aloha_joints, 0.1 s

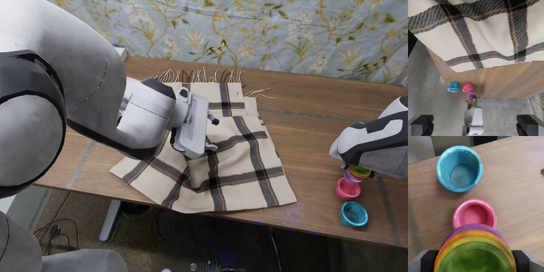R joints -35 14 15 -140 -11 153 -129, 463 -400 112, -1 -2 -100, 26 97 -2, 63. L joints 19 4 -30 -142 -81 126 3, 450 44 216, 7 -85 -53, 100 9 0, 78. Camera -6 -2 807, 60 10 -80, 17 -99 0
[0.334, 0.063, -0.525, -2.483, -1.413, 2.198, 0.055, 1.00, -0.605, 0.249, 0.269, -2.439, -0.191, 2.666, -2.260, 0.81]

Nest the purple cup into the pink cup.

[0.334, 0.063, -0.525, -2.483, -1.413, 2.198, 0.055, 1.00, -0.642, 0.194, 0.298, -2.511, -0.126, 2.689, -2.330, 0.76]
